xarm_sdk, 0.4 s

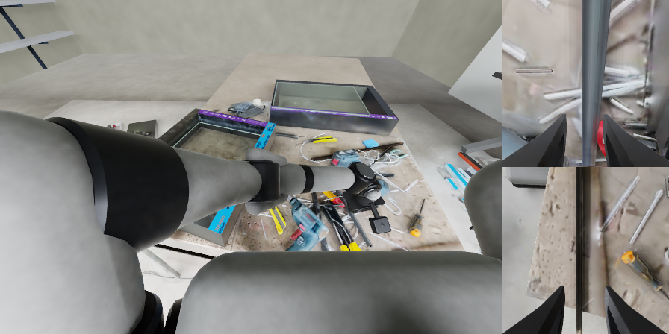R 236 -479 188, -2 25 -97, 100 4 -1, 31. L 393 -307 40, 14 -15 -98, -12 98 -17, 29. Base. Camera 63 61 588, 70 -1 -71, -1 -100 0
right.set_servo_cartesian([235.8, -479.5, 188.1, -179.6, -14.6, 92.0])
right.set_gripper_position(289)
left.set_servo_cartesian([392.9, -306.9, 40.0, -170.0, 7.0, -171.7])
left.set_gripper_position(270)
base.move(0.0, 0.0, 0.0)

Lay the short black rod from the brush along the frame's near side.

right.set_servo_cartesian([235.6, -479.3, 187.9, -179.5, -14.6, 91.9])
right.set_gripper_position(291)
left.set_servo_cartesian([393.9, -305.3, 28.2, -170.1, 7.0, -171.4])
left.set_gripper_position(282)
base.move(-0.3, 0.2, 0.0)
